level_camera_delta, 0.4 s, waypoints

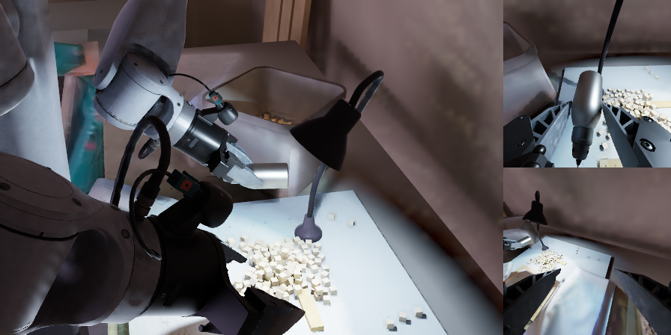R 12 370 416, 66 57 49, 59 1 -81, 82. L 3 551 885, 75 66 12, 16 -1 -99, 44. Camera 655, 0 51 86, 100 0 0

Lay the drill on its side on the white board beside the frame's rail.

L479520379498569492456
